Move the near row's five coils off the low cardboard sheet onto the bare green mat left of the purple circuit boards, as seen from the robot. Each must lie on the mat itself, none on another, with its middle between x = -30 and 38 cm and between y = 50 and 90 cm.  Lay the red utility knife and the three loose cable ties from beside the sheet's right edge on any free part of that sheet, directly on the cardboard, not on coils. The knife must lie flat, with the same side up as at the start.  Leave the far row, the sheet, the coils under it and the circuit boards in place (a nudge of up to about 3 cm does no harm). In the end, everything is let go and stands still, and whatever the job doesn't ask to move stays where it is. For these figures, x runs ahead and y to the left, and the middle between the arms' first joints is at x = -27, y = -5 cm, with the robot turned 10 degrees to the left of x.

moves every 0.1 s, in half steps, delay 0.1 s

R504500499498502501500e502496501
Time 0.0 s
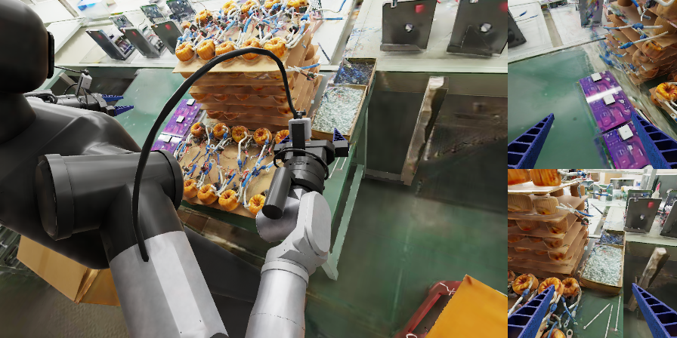C553 R496633363515530594599500484104e471580237 L329629440559556558570499429103e283602336

R513504496491504505500e511488503
R525506493483506507500e525476505
R532506488477508507500e534466509
R532504482471510509500e539458511
R525502478468512512500e542452517
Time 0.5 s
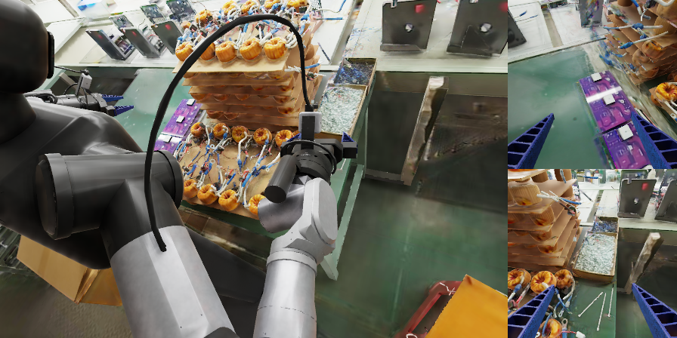C553 R502635360519545587597504477104e476575239 L329629440559556558570499429103e283602336

R515502475465512510500e544448522
R506502471465510508500e543448525
R497500468465508508500e540450528
R492498465466508506500e533456528
R488496468471506502500e526462526
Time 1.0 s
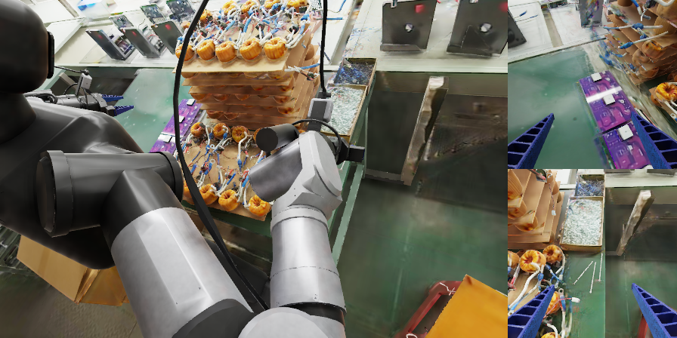C553 R504637352522572566594504465104e487563245 L329629440559556558570499429103e283602336

R488496474478502502500e520470519
R493496483486500502500e512482511
R498498494e504494505
hold
hold
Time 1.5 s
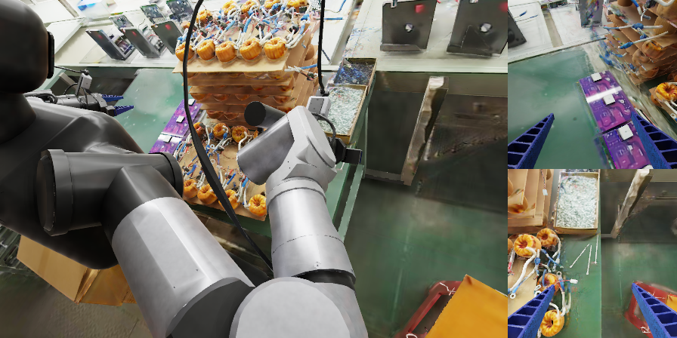C553 R503636347522581554593500463104e491558248 L329629440559556558570499429103e283602336

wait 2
L510500499501504502500e497496503
L536502494504516507500e489486512
L571506481506530515500e480474523
L601516462508544521500e472460533
L617528436507556525500e468448541
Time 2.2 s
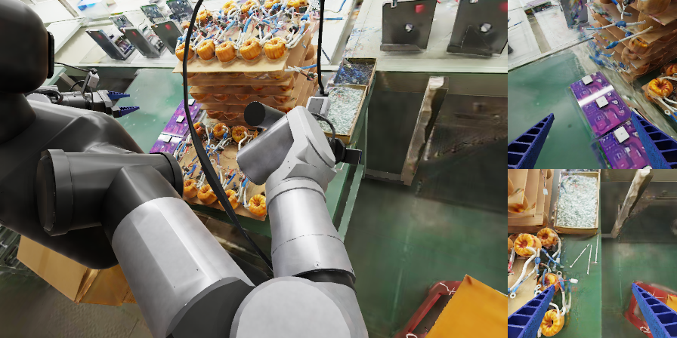C553 R503636347521581554593500463104e491558249 L342631436564559549555509417103e280596341

L620542404505562525500e468438547
L612554373503568524500e471432548
L592564345496568522500e476426551
L565566326491566519500e482422551
L535562314488560516500e489422547
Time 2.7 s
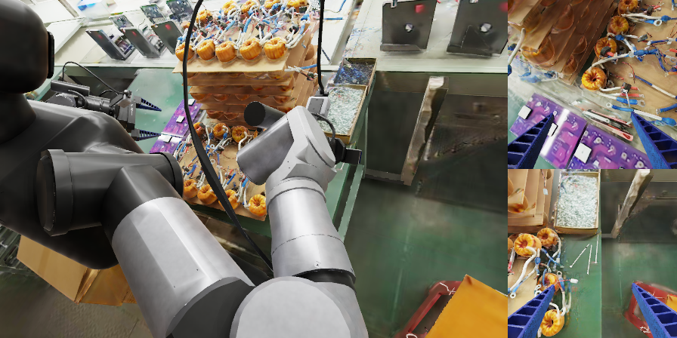C553 R503636347521581554593500463104e491558249 L366642408569571513501517401103e273581352

L508550318483552513500e494426542
L488536333483544511500e501434537
L480522362484534509500e503444530
L477512396486522508500e504460522
L486504439493512504500e503476512
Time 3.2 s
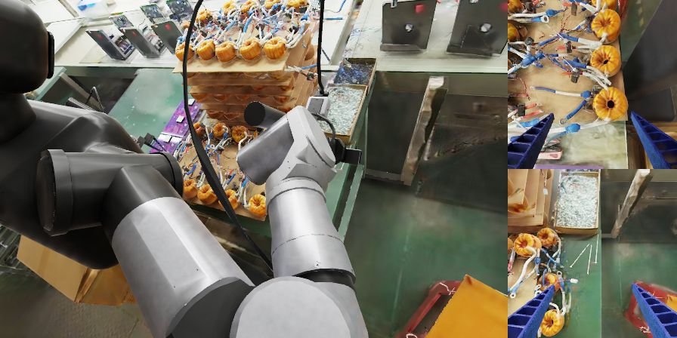C553 R503636347521581554593500463104e491558249 L366652367559578477461502408103e272564362

L495500476e501490504
L498502492
hold
hold
hold
L505530496500500500482
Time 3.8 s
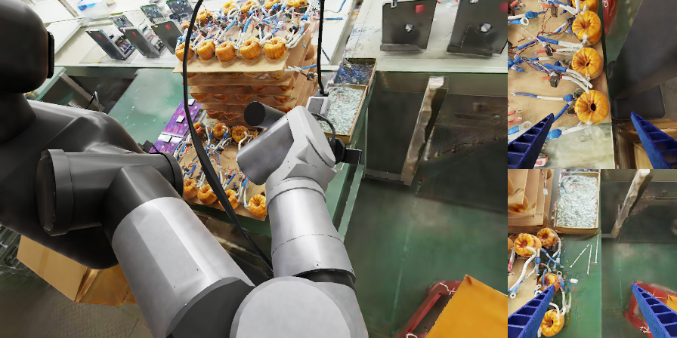C553 R503636347521581554593500463104e491558249 L365653362557578474458500409103e273563363

L511558495500500500482
L511552495498500499489
L513540496
L517538495e512538507
L517526493e512524513
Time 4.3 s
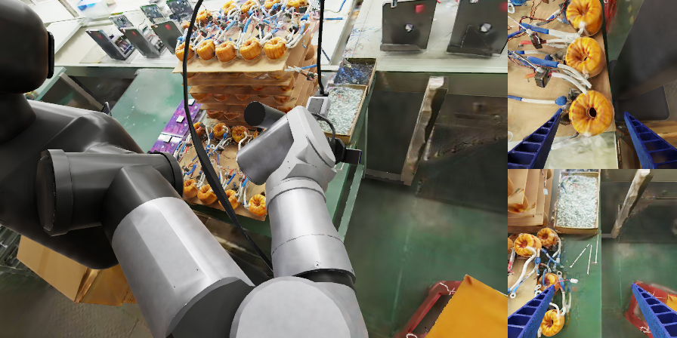C553 R503636347521581554593500463104e491558249 L368665360557578473458500409086e274576360

L511516495
L508506498500500500460
L502502499500500500460
L501500502500500500460
L500500500500500500460
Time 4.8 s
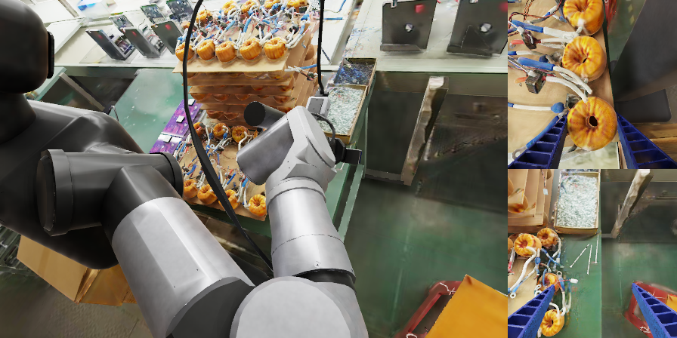C553 R503636347521581554593500463104e491558249 L369667359557578473457500410061e275579361

L500500500500500500460
L500500500500500500460
L499452502
L497406503
L493404527496490499490
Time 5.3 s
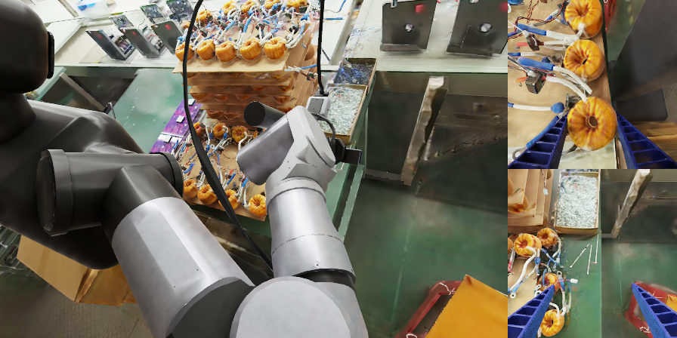C553 R503636347521581554593500463104e491558249 L369661360557578473458499409061e275573363

L484424544488478502490e513364542
L479444563484470503490e522374537
L478454567484468501490
L485476542492482500490
L494492514496494501490
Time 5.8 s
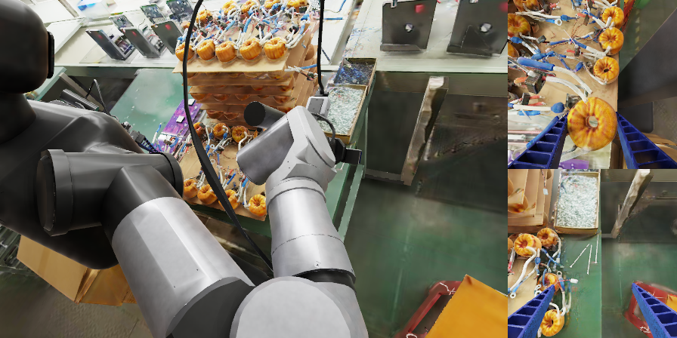C553 R503636347521581554593500463104e491558249 L365644371562575476477488403061e276548369

hold
Le497504497
L503498503e496506495
L503496503
hold
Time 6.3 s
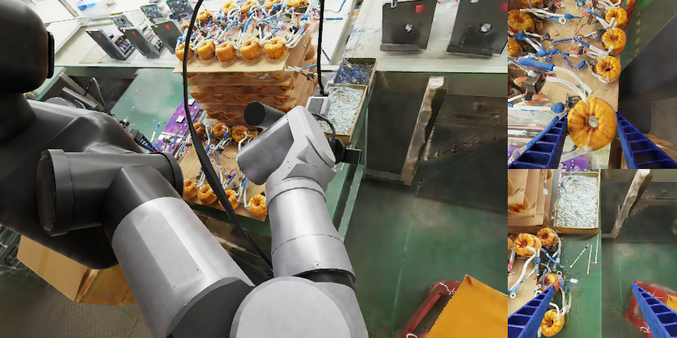C553 R503636347521581554593500463104e491558249 L365644372562575476478487403061e276548368

hold
hold
hold
L500502506502498499490e499502498
L495506531504492501490e497506497
L488514566509484502490e496514495
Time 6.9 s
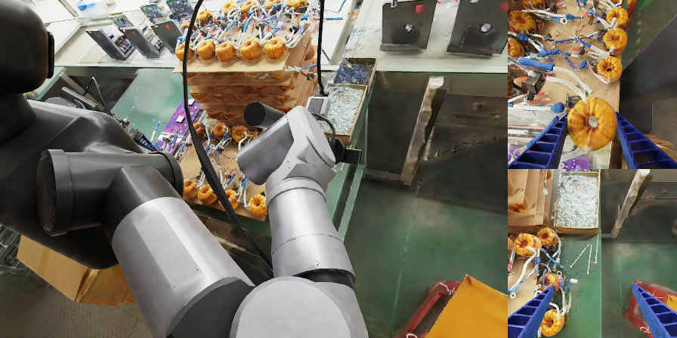C553 R503636347521581554593500463104e491558249 L364644374562575478481488403061e275549368

L482518599514478504490e494522493
L474520624516472504490e494530495
L466520646516466504490e494536495
L456520661516460504490e498544499
L448516670518458503490e501550502
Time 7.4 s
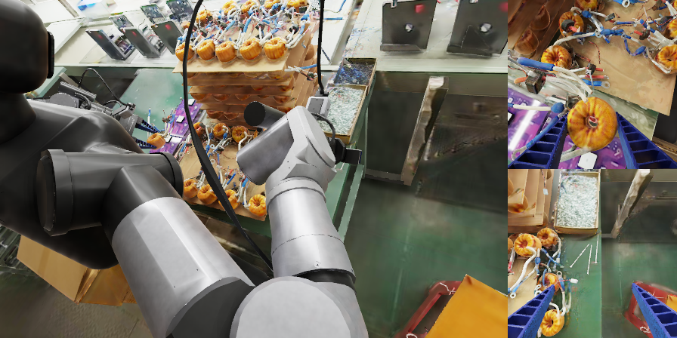C553 R503636347521581554593500463104e491558249 L358649403562578502505498400061e274555366

L441516672515454502490e504554505
L438516669512452498490e510558512
L436518663512452497490e516562518
L435522655510450497490e524562524
L440526641505452496490e532562532
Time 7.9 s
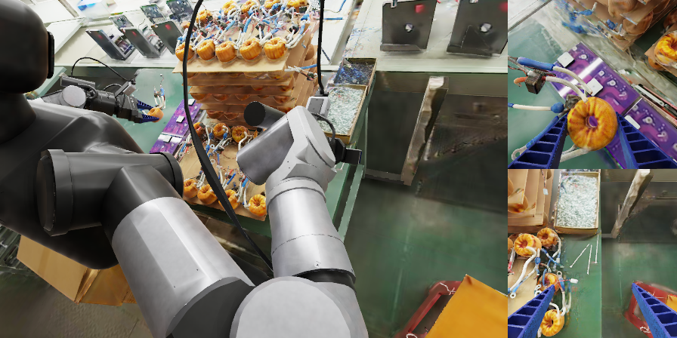C553 R503636347521581554593500463104e491558249 L342655444554577535547508412061e277570369

L451528629503456495490e541558538
L459532614498458494490e546554543
L470534601498460494490e553546545
L481534589497464497490e555538546
L492530578497468497490e560532547
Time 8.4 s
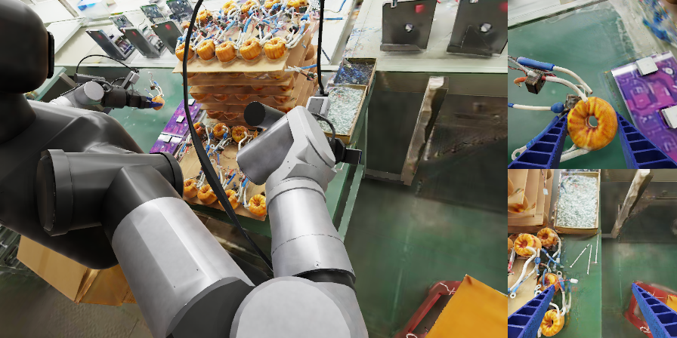C553 R503636347521581554593500463104e491558249 L331665473540575553577504437061e287584378

L500524569497472497490e559524545
L503520558498476499490e558516541
L507514550498480501490e555510536
L508510541498484501490e549506531
L508504533498488501490e541502525
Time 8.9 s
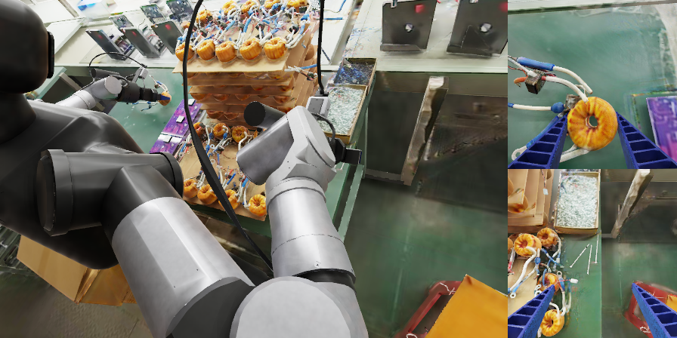C553 R503636347521581554593500463104e491558249 L331672487529577557590500456061e301590388

L505500524499490502490e529500519
L503496516501494502490e515498510
L503496510e507498504
L500494506
L502492506
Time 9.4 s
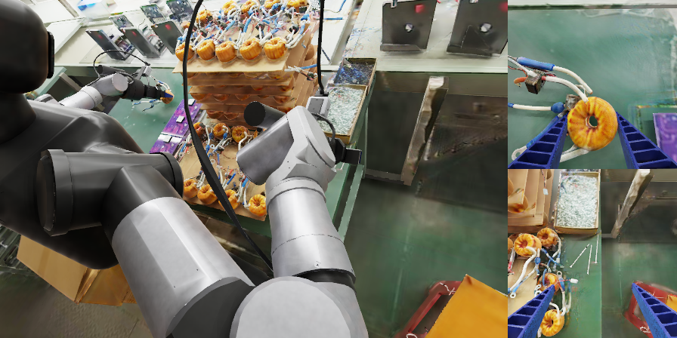C553 R503636347521581554593500463104e491558249 L332674490524578557592500461061e307591391

L500492508
L496494507
L498492507
L502492506
L500492506
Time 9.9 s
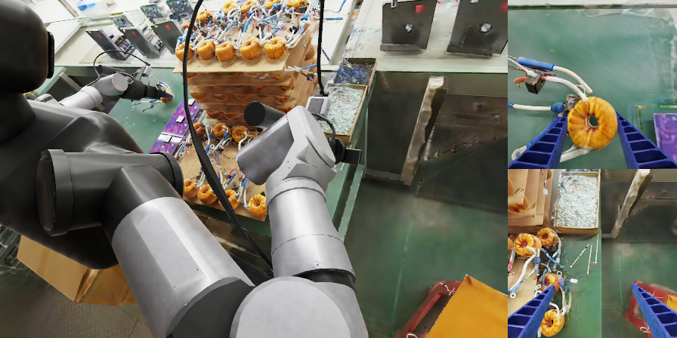C553 R503636347521581554593500463104e491558249 L333674490525578557592499461061e307591391

L498494507
L498494507
L498494507
L500492506
L500492506
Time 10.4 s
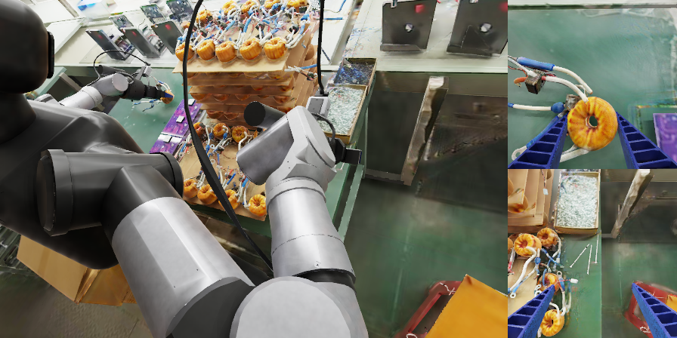C553 R503636347521581554593500463104e491558249 L332674490524578557592500461061e307591391

L500492506
L498492507
L498492507
L498492507
L498492507
L498492507
L498494507
L499496504
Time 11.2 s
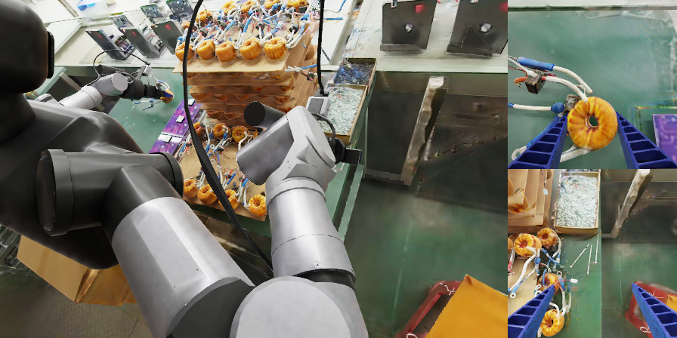C553 R503636347521581554593500463104e491558249 L333673491525578558592500461061e307591392

hold
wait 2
L500514500
L500530500
L501532498
L501522502
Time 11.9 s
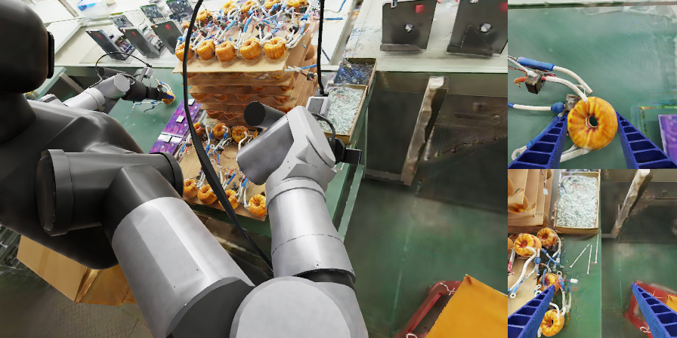C553 R503636347521581554593500463104e491558249 L332677491524578558592500461061e310592392

L501512504
L502508501
L500502500500500500525
L502500501500500500525
L502500499500500500521
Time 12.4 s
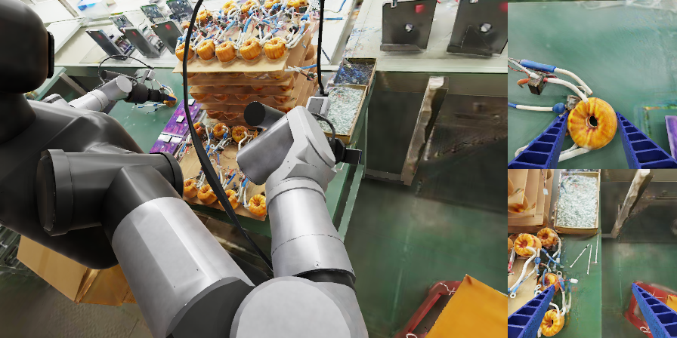C553 R503636347521581554593500463104e491558249 L333679491524578558592500461072e313594393

L499504496
L498506494
L494508493
L494508493
L493466475498502501500
L489426457
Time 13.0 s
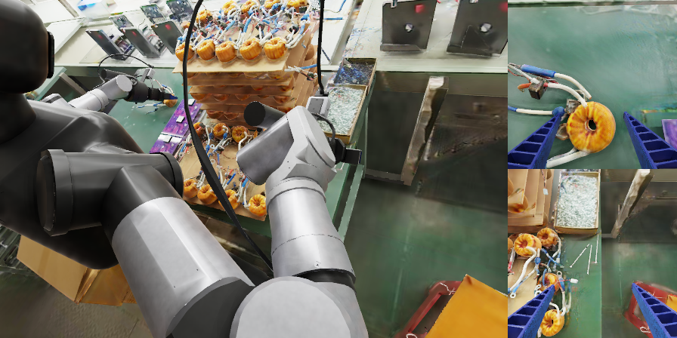C553 R503636347521581554593500463104e491558249 L333676491525577559592500462084e311592392

L515420437501520504500
L546438422499532502500
L555444419499534502500
L558444422501534502500
L558448420501536502500
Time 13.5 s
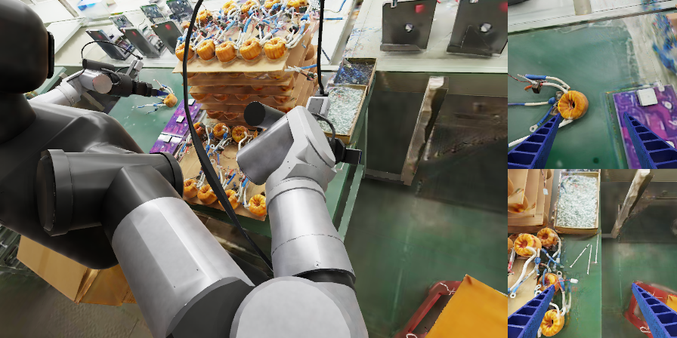C553 R503636347521581554593500463104e491558249 L342655475537576553581502442084e289577384

L556448421501536502500
L556444423502534499500
L556444423502534499500
L554446423501536502500
L555444425501536502500
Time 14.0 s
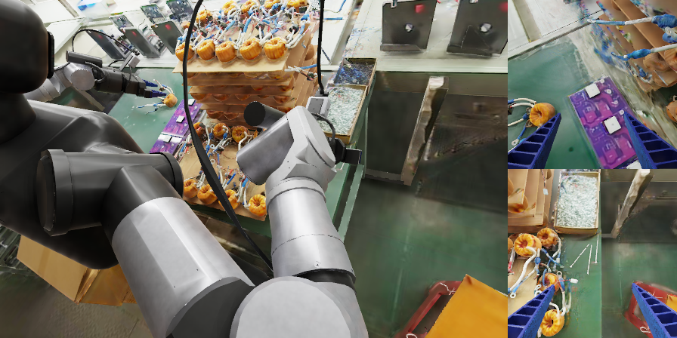C553 R503636347521581554593500463104e491558249 L357638456552575541558504419084e282564380

L555444425502534499500
L554446423502534499500
L530472454501520502500
L504496486
L495506497
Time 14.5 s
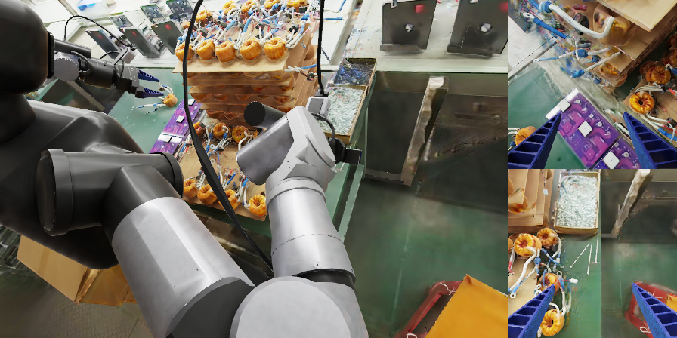C553 R503636347521581554593500463104e491558249 L367627443560574530539506408084e281555378

L497506497
L497504497
L497504497
L498506499
L498506499
L497506497
L495506497
L495506497
L495506497
L498506499
L498506499
L498504499
L498504499
L498504499
L498504499
L498504499
L498504499
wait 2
L508528464497510503500e500510500
L533588371493540511500e500534500
